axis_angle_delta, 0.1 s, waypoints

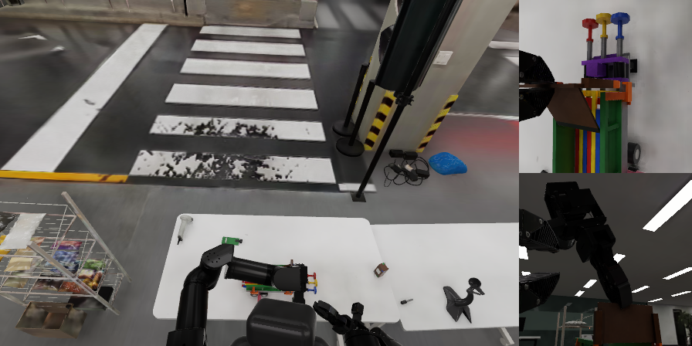R 266 -219 214, 47 79 39, 15 37 -92, 25. L 417 -128 194, 46 -4 -89, 4 100 -2, 5. Camera -95 78 1398, 69 -4 -72, -2 -100 3

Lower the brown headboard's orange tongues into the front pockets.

right position: 0.0 0.0 0.0; rotation: 0.19 0.96 -0.22 0.3; gripper: 2.5
left position: 0.3 0.0 0.4; rotation: -0.60 0.59 0.54 0.4; gripper: 0.0
